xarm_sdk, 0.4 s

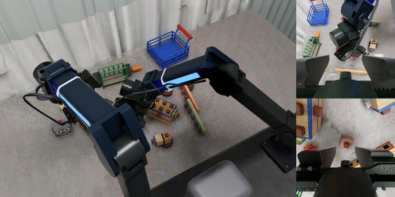R 383 86 53, 14 18 -97, -74 67 2, 45. L 360 200 328, 19 -66 -73, -98 -6 -20, 65. Camera -169 354 1037, 51 -29 -81, -51 -86 -1
right.set_servo_cartesian([383.2, 86.4, 53.1, 179.0, 12.8, -132.3])
right.set_gripper_position(458)
left.set_servo_cartesian([360.0, 199.5, 328.2, -164.3, -41.1, -96.9])
left.set_gripper_position(663)

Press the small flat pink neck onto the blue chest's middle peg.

right.set_servo_cartesian([384.3, 84.5, 50.7, 176.0, 12.4, -114.3])
right.set_gripper_position(463)
left.set_servo_cartesian([359.5, 209.5, 337.2, -164.6, -41.6, -97.2])
left.set_gripper_position(674)
